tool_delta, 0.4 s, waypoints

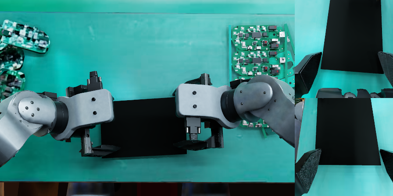R 61 671 4, -67 72 -16, 0 22 98, 82. L -50 671 -3, 67 74 -7, 13 -22 -97, 82. Camera 694, 1 100 6, 100 -1 0

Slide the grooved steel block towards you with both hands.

R489449505499501506500 L493547509491498504500
